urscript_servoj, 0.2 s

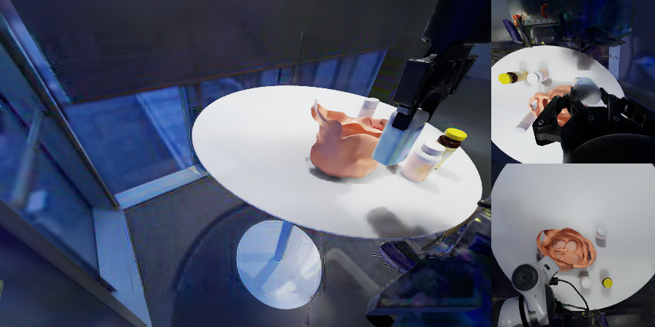R joints 5 -11 9 -150 7 134 15, 390 102 196, -7 1 -100, 10 100 0, 64. Camera 293 508 342, 64 -44 -63, -54 -84 3
servoj([0.0823, -0.2000, 0.1646, -2.6183, 0.1171, 2.3436, 0.2652])
rq_move(71)

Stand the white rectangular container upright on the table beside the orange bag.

servoj([0.1000, -0.1467, 0.2057, -2.7429, 0.1438, 2.5218, 0.3696])
rq_move(187)
